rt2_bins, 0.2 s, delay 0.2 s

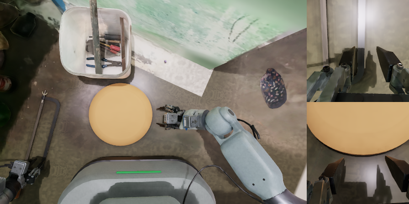R 226 -84 51, 0 64 -77, 100 0 0, 64. L 35 425 62, 26 -9 -96, -24 -97 2, 32. Camera 296 1 879, -1 -8 -100, 1 -100 8

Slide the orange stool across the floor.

0 128 128 128 128 128 128 97 145 112 127 113 135 130 152
